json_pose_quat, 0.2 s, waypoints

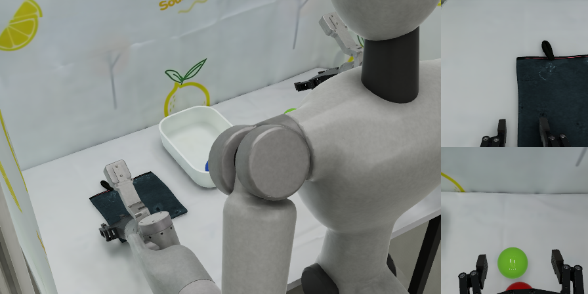R 469 -222 173, 82 10 -57, 14 -99 2, 71. L 388 330 25, 82 11 -57, 13 -99 0, 38. Camera -552 573 1050, 67 -36 -65, -47 -88 0
{"right": {"position": [0.469, -0.222, 0.173], "rotation": [0.024, -0.882, -0.065, -0.465], "gripper": 0.071}, "left": {"position": [0.388, 0.330, 0.025], "rotation": [0.031, -0.883, -0.056, -0.464], "gripper": 0.038}}

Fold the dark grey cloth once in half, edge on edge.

{"left": {"position": [0.389, 0.329, 0.020], "rotation": [0.030, -0.883, -0.056, -0.465]}}
